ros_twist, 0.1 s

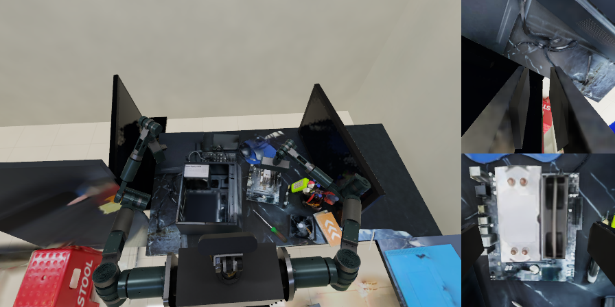R 584 -274 160, 25 0 -97, -23 -97 -5, 80. L 583 326 342, 0 2 -100, -88 -48 -1, 14. Camera -122 2 1393, 56 -3 -83, -6 -100 0

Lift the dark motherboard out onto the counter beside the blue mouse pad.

right_twist: {linear: {x: -0.050, y: -0.046, z: 0.188}, angular: {x: -0.07, y: -0.26, z: 0.00}}
right_gripper: {position: 0.080}
left_twist: {linear: {x: 0.000, y: 0.000, z: 0.000}, angular: {x: 0.00, y: 0.00, z: 0.00}}
left_gripper: {position: 0.013}
